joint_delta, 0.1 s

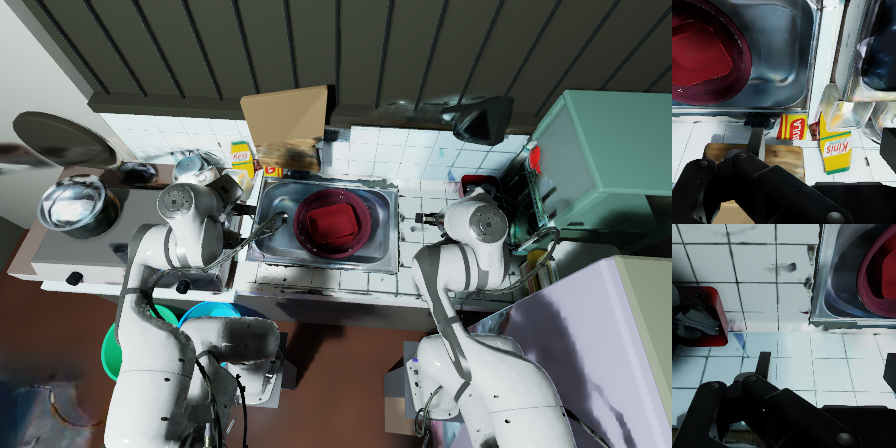R joints 4 -62 10 -159 3 127 9, 353 -237 398, 50 -1 -87, 2 100 -1, 89. L joints 2 -62 6 -161 3 126 5, 352 351 382, 46 0 -89, 1 100 1, 89. Camera -109 25 1225, 46 3 -89, 7 -100 0

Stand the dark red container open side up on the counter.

R506509499500500506491481 L508504507505504493502500
